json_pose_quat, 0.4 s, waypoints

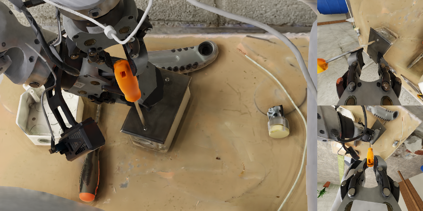R 399 20 228, 1 -1 -100, 41 -91 1, 19. L 431 17 69, 1 -78 -63, 0 63 -78, 36. Camera -4 -180 979, 41 18 -89, 11 -98 -14
{"right": {"position": [0.399, 0.020, 0.228], "rotation": [0.007, 0.978, 0.210, 0.001], "gripper": 0.019}, "left": {"position": [0.431, 0.017, 0.069], "rotation": [0.003, -0.002, 0.903, -0.429], "gripper": 0.036}}

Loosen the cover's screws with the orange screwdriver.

{"right": {"position": [0.399, 0.020, 0.223], "rotation": [0.007, 0.978, 0.209, 0.001], "gripper": 0.000}, "left": {"position": [0.429, 0.021, 0.065], "rotation": [0.003, -0.006, 0.906, -0.422], "gripper": 0.038}}
